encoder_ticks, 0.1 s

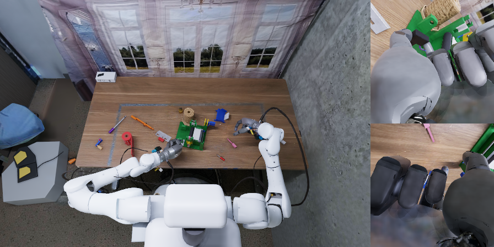R joints -57 -37 11 -126 -34 -28 77, 474 -269 181, -21 39 -90, -85 37 37, 31, tips -66 -140 233, -63 -180 234, -26 -135 139, -12 -144 129, 5 -151 122. L joints 34 74 64 -131 129 -6 -4, 455 97 87, 95 12 -28, 13 -99 2, 25, tips -68 151 218, -68 186 218, -32 147 125, -13 153 117, 9 153 118. Camera -107 31 1335, 48 0 -88, 1 -100 1
1405,1625,2175,619,1659,1728,2923,31,-66,-140,233,-63,-180,234,-26,-135,139,-12,-144,129,5,-151,122,2436,2891,2780,554,3517,1975,2002,25,-68,151,218,-68,186,218,-32,147,125,-13,153,117,9,153,118

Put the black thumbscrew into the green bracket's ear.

1405,1625,2175,619,1659,1728,2923,31,-66,-140,234,-63,-181,234,-26,-135,139,-12,-144,129,5,-151,122,2440,2883,2783,566,3524,1980,2006,0,-68,151,218,-68,186,218,-32,147,125,-13,153,117,9,153,118
